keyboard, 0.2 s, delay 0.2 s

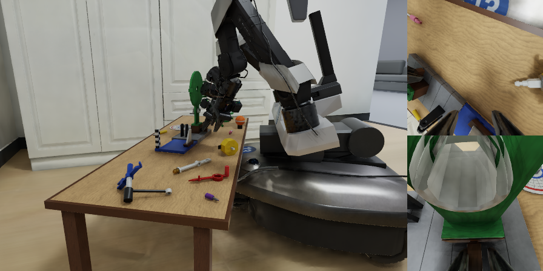R 3 259 1138, -47 87 16, 31 -1 95, 22. L 40 211 960, -31 89 34, 24 42 -88, 38. Camera 600, 0 25 97, 100 0 0

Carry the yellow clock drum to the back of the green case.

R> d12 r17 w10 k1 q1 z6 L> d18 f2 s20 k7 q3 l2 z4
